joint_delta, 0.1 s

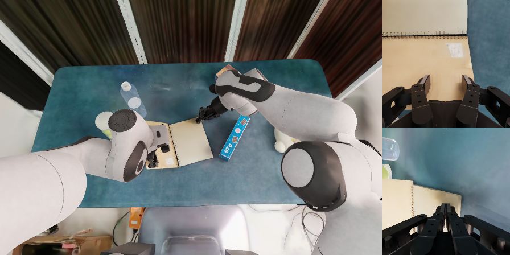R joints -14 53 27 -92 27 126 -79, 616 -17 27, -24 66 -71, 25 -66 -70, 1. L joints 18 2 -31 -153 -3 157 17, 418 151 97, 3 -5 -100, -95 -32 -1, 50. Camera 199 -22 869, 41 4 -91, 7 -100 -2

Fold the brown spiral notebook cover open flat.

R501507498506499499502499 L517535514472489556538501
